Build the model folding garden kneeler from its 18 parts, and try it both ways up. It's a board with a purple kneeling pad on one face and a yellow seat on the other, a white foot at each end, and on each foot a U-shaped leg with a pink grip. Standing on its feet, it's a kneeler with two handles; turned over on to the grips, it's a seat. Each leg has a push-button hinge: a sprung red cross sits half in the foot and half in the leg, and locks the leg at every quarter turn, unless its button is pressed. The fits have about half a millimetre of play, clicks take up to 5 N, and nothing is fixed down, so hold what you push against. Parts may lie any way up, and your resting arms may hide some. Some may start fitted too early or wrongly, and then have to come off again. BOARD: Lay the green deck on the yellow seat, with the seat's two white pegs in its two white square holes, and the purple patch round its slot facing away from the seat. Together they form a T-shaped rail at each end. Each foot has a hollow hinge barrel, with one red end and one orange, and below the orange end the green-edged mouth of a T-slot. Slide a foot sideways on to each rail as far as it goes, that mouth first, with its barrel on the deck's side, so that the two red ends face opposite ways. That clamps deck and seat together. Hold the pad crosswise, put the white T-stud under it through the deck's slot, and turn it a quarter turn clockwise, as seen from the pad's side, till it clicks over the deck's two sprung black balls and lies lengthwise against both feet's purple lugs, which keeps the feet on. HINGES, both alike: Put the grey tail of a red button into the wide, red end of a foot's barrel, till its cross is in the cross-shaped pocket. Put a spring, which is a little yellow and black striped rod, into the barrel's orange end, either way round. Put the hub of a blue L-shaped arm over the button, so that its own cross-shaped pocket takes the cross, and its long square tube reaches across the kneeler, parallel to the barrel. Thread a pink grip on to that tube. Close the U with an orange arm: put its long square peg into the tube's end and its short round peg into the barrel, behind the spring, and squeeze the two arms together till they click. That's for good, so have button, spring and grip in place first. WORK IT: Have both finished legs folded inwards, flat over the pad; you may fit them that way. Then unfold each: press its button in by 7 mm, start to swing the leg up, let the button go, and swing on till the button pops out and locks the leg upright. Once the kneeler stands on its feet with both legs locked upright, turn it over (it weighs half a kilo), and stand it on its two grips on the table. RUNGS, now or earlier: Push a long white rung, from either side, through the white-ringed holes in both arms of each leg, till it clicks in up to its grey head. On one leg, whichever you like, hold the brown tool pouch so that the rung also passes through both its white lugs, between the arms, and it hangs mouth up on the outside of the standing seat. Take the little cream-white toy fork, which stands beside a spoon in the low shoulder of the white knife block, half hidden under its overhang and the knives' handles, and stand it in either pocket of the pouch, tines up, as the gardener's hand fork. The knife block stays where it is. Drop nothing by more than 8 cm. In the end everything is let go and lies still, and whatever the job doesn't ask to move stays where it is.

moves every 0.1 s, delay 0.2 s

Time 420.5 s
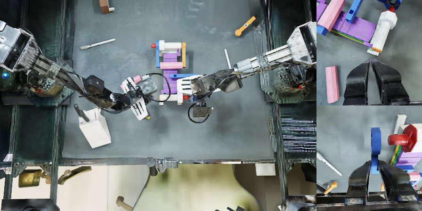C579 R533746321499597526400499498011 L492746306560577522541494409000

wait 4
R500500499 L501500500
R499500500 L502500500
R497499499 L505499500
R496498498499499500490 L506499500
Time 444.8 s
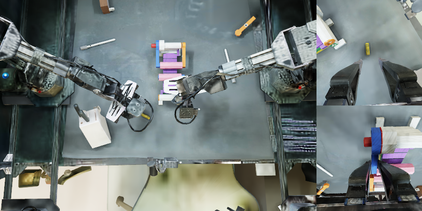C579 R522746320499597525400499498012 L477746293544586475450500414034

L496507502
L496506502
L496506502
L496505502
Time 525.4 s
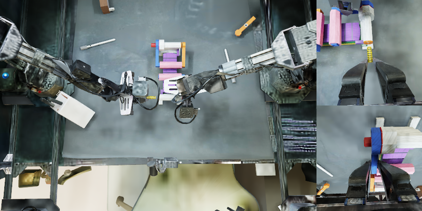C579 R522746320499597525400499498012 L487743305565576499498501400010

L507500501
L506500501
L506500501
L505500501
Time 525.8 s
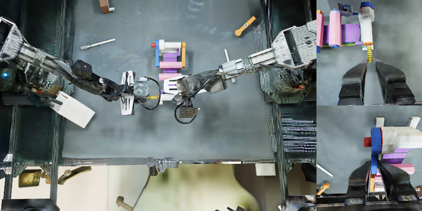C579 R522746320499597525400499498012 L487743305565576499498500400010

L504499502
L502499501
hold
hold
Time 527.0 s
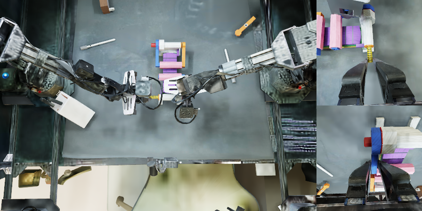C579 R522746320499597525400499498012 L489743306565576499498501400010

L501498499
L501499498
L501501498
L501502498
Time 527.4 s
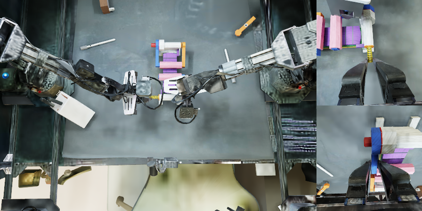C579 R522746320499597525400499498012 L489743306565576499498500400010

L501502500
L501501500
L501499501
L501498503
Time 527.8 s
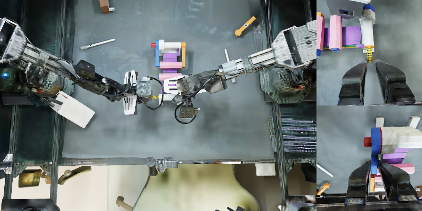C579 R522746320499597525400499498012 L490744306565576500498501400010

L501497503
L501496501
L501496499
L502496498
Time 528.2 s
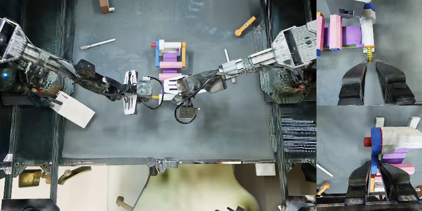C579 R522746320499597525400500498012 L490744306565576499498501400010

L502497497
L501498496
L501499496
L501500497
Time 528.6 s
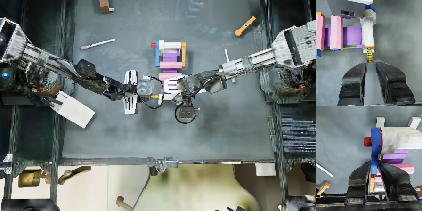C579 R522746320499597525400500498012 L490743306565576500499501400010

L501500499
L501499500
L502498499
L502498499
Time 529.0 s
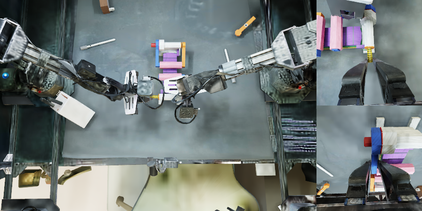C579 R522746320499597525400499498012 L490744306565576500499501400010

L502498499
L504497499
L507497499
L509497499
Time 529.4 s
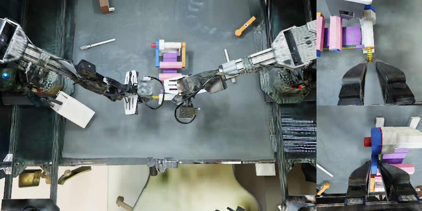C579 R522746320499597525400499498012 L490744306565576499499500400010

L507498499
L508497499
L509497499
L508498499
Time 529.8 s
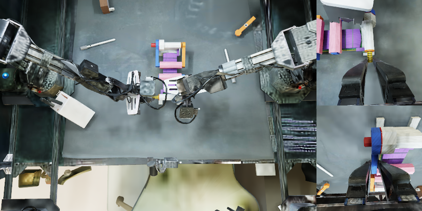C579 R522746320499597525400499498012 L492744306565576499498501400010

L507497500
L507497499
L500500500500500500492
L500500500
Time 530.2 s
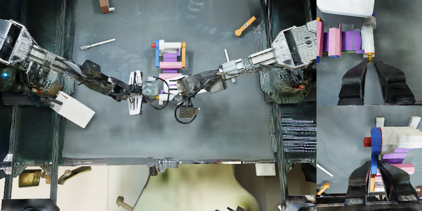C579 R522746320499597525400500498012 L494744305564576499498500400010

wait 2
L498499500
L496499500
L492499501
L487500500
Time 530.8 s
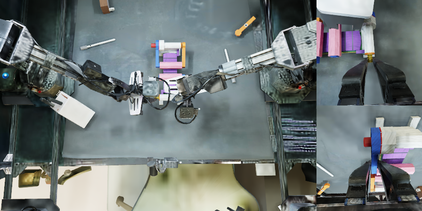C579 R523746320500597525400500498011 L494744305564577499499501400010

L488499500
L488499499
L488499498
L487499498
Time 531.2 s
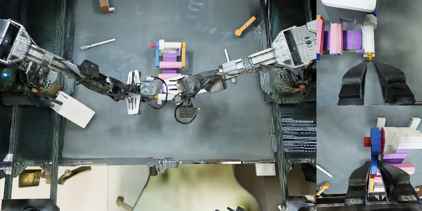C579 R522746320498597525400499498011 L492744306565576500499501400010

L488499497
L488500496
L488500494
L490500494
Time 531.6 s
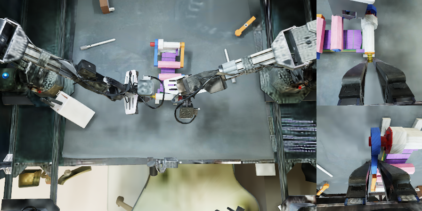C579 R522746320499597525400499498011 L490744306565576500499501400010

L492499494
L493499496
L493499496
L494499495
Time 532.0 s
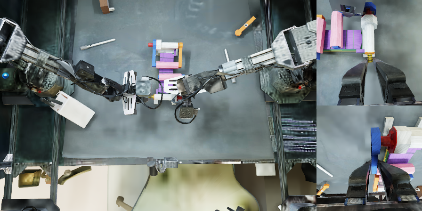C579 R522746320499597525400499498011 L489744306565576501500501400010

L494499495
L494500495
L494499495
L495500495
L497500496
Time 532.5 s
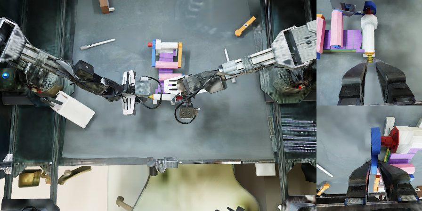C579 R522746320499597525400499498011 L488744306565576501500501400010

L499499497
hold
hold
hold
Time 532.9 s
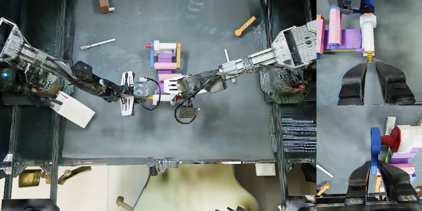C579 R522746319499597524400499498011 L487744305564577500499501400010

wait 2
L498500500
L495500500
L491500500
L490500501
L491500500
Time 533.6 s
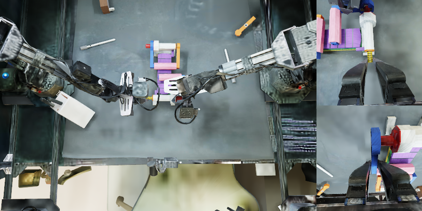C579 R522746319499597524400499498011 L486744305565576500499501400010

L493500500
L493501500
L493503502
L493504504
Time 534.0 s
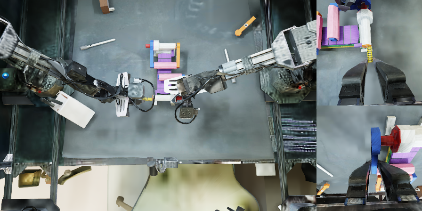C579 R522746320499597525400500498011 L483743303565576498497500400010

L495504504
L497503505
L499503507
L500504507
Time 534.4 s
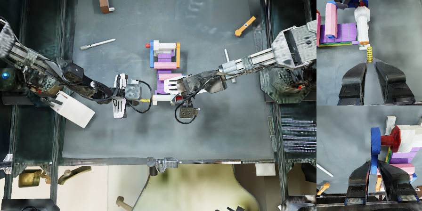C579 R522746320499597525400500498011 L481743302565576498497500400010

L499504507
L500504506
L500504505
L501503505
L500503504
L500502503
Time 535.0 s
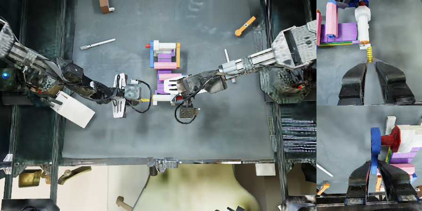C579 R522746320499597525400500498012 L481743303565576499497500400010

L500502501
hold
hold
hold
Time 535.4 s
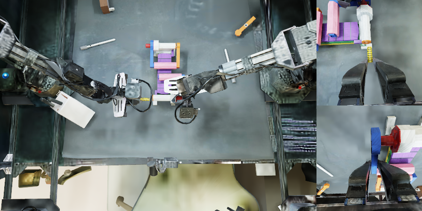C579 R522746320499597525400500498012 L481744304565576499498501400010

hold
L501499501
hold
L502498502
L503498503
L505498503
L506497502
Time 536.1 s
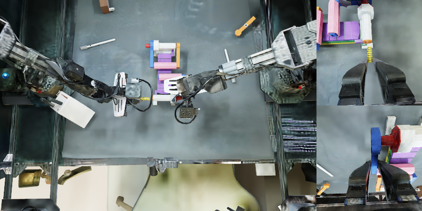C579 R522746320499597525400500498012 L481744304564577500499501400010

L507496499
L507496498
L507495498
L507496498
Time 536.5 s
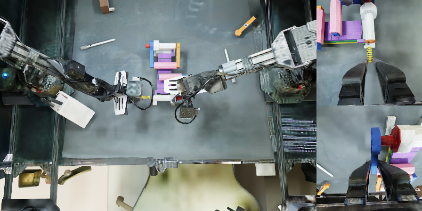C579 R522746320499597525400500498012 L481744306564577500499501400010

L507496497
L506495497
L505495497
L505495498
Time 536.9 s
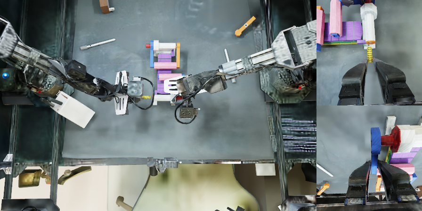C579 R522746320499597525400500498012 L482745306563577500499501400010

L505495497
L504496498
L502498499
L501498499
hold
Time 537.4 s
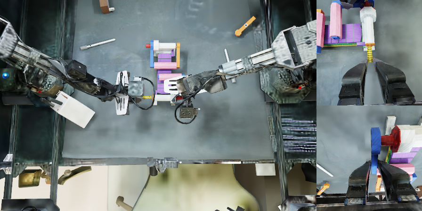C579 R522746320499597525400500498012 L483744305564577500499501400010

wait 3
L499499500500500499492
L498498499
L498499499
L497500500
L498500500
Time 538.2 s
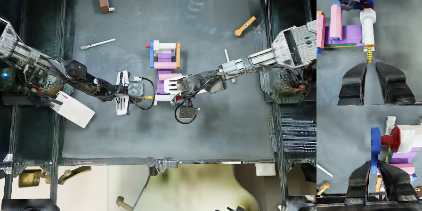C579 R522746320499597525400500498012 L483743305565576500498501400010

L499500500
L500500500
L501500500
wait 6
L502500500
L502499499
L502498500
L501499500
L501499499
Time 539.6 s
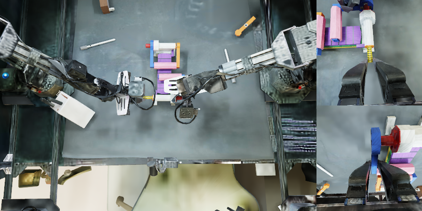C579 R522746320499597525400499498012 L484743305565576499498501400010

L501500498
L501502497
L501503499
L501504500
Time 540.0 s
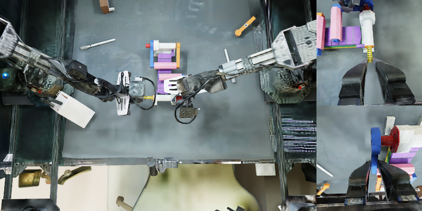C579 R522746320499597525400499498012 L484743305565576500499501400010

L501503502
L501502505
L500500505
L501498506
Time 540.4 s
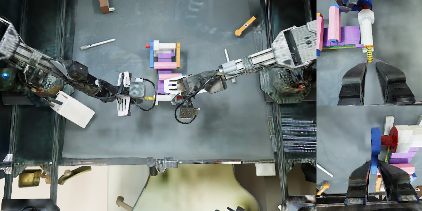C579 R522746320499597525400499498012 L484743305565576499498501400010

L500497504
L500496501
L501496498
L501496495
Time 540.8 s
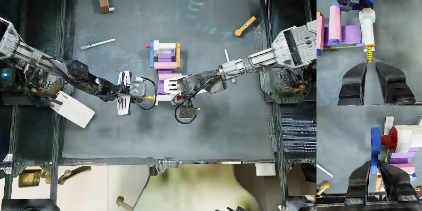C579 R522746320499597525400499498012 L484744305564576499498501400010

L501499496
L501500497
L501502500
L501502502
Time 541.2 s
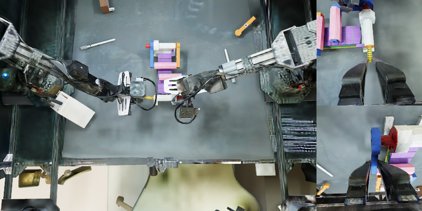C579 R522746320499597525400499498012 L484743305565576500499501400010

L501501502
L501499503
L501500502
L503499502
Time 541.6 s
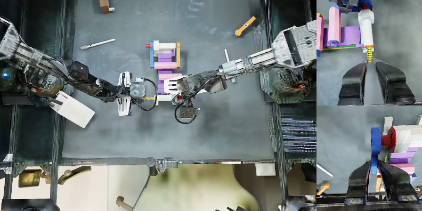C579 R522746320499597525400499498012 L485743305565576499498501400010

L506499502
L508499502
L507500503
L507500503
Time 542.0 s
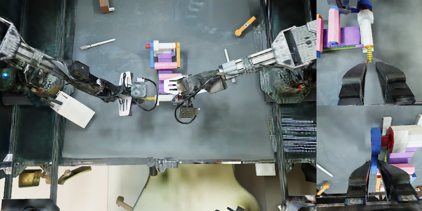C579 R522746320499597525400499498012 L486743304565576499497501400010

L508500503
L508500502
L508500503
L506500503
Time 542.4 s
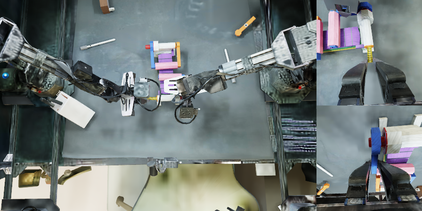C579 R522746320499597525400499498012 L488743304565576499498501400010

L505500503
L503500503
L502499503
L502499503
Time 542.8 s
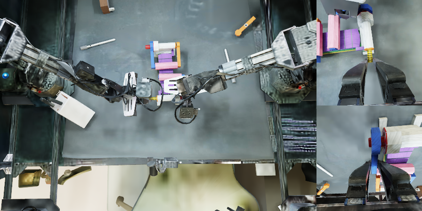C579 R522746320499597525400499498012 L489743304565576499498501400010

L502499503
L502499503
L501500503
L501499503
L501499502
L501500502
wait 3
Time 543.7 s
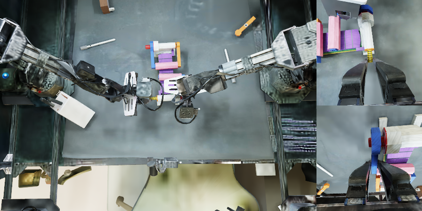C579 R522746320499597525400500498012 L490743305565576499498501400010

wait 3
L497500499
L495500499
L492500498
L489500498
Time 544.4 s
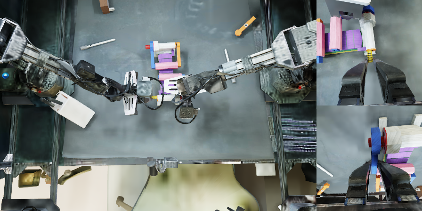C579 R522746320499597525400500498012 L490743305565576500499501400010

L487500497
L489500497
L488501496
L488500494
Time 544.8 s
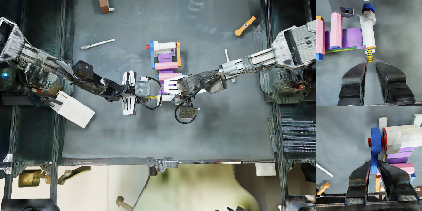C579 R522746320499597525400500498012 L488743305565576500499501400010

L488501495
L490502495
L491503497
L492504497
